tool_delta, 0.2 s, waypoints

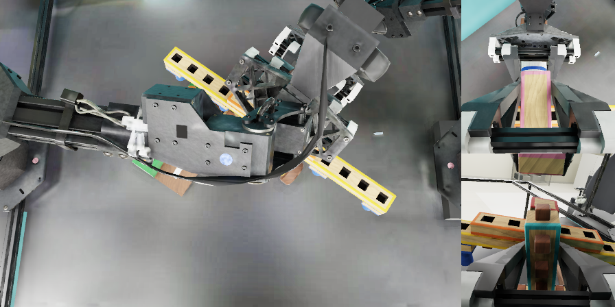R 62 583 227, -60 -6 -80, -78 -18 60, 31. L 75 490 213, 32 73 60, 79 14 -60, 30. Camera 774, -4 97 25, 100 4 0

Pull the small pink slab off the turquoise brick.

R498498503501499501469 L500500500500500500470
